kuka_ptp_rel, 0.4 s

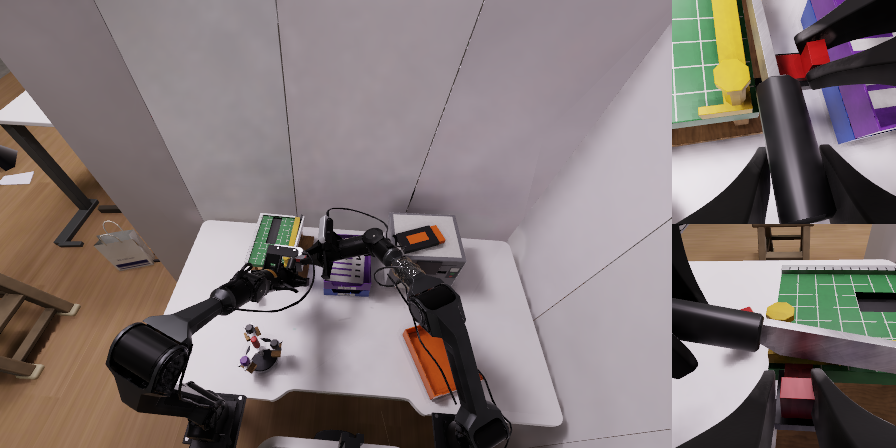R joints 29 143 -114 72 57 -102, 415 131 143, -5 91 -41, 100 5 0, 19. L joints -21 87 -43 -5 10 -9, 349 166 152, 59 -25 -77, -18 -97 17, 26. Camera -99 12 972, 62 4 -79, 8 -100 2

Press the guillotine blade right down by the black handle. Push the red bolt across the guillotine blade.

R: PTP_REL {A1 0.05, A2 0.15, A3 -0.27, A4 0.08, A5 -0.29, A6 0.38}
R: GRIP(14.5)
L: PTP_REL {A1 -0.40, A2 4.79, A3 2.10, A4 -7.19, A5 -5.80, A6 6.99}
L: GRIP(20.8)
